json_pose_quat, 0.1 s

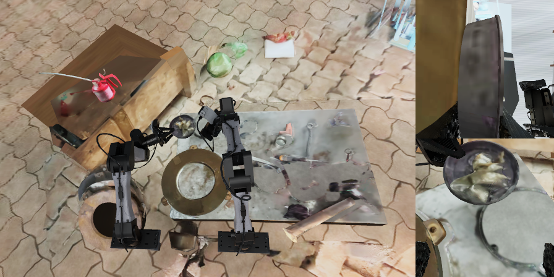R 491 -68 124, 32 62 -71, 88 -47 -2, 93. L 527 120 17, 42 -91 -1, 3 0 100, 28. Camera -125 -195 1158, 47 10 -88, 4 -99 -9
{"right": {"position": [0.491, -0.068, 0.124], "rotation": [0.202, -0.795, -0.474, -0.320], "gripper": 0.093}, "left": {"position": [0.527, 0.120, 0.017], "rotation": [0.689, 0.691, 0.164, 0.142], "gripper": 0.028}}

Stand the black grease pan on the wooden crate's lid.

{"right": {"position": [0.492, -0.068, 0.122], "rotation": [0.200, -0.796, -0.474, -0.318], "gripper": 0.094}, "left": {"position": [0.525, 0.124, 0.069], "rotation": [0.689, 0.690, 0.161, 0.155], "gripper": 0.000}}
